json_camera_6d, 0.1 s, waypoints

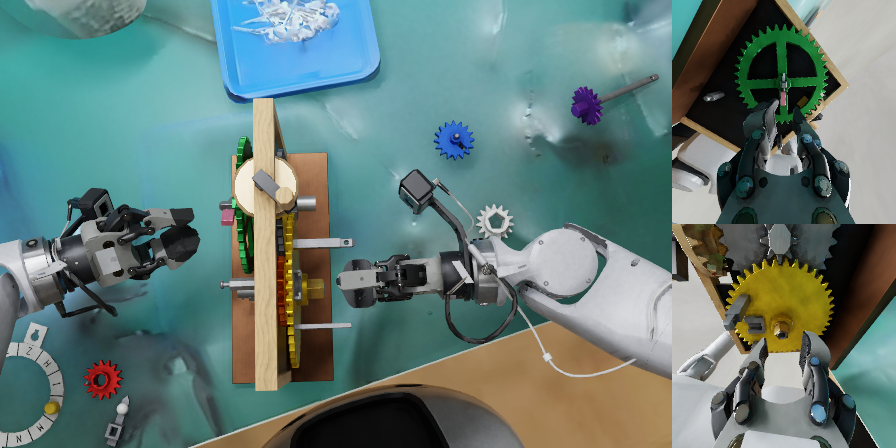R 12 70 823, -100 7 6, 7 15 99, 44. L -175 2 809, 91 -30 27, -9 -81 -58, 17. Camera 946, 0 -18 -98
{"right": {"position": [0.012, 0.070, 0.823], "rotation": [-0.063, -0.986, 0.152, 0.067, 0.148, 0.987], "gripper": 0.044}, "left": {"position": [-0.175, 0.002, 0.809], "rotation": [-0.396, -0.505, 0.767, -0.090, -0.810, -0.580], "gripper": 0.017}}

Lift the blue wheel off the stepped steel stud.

{"right": {"position": [0.037, 0.045, 0.829], "rotation": [-0.102, -0.989, 0.110, 0.155, 0.093, 0.983], "gripper": 0.042}, "left": {"position": [-0.175, 0.002, 0.809], "rotation": [-0.400, -0.503, 0.766, -0.091, -0.810, -0.579], "gripper": 0.017}}
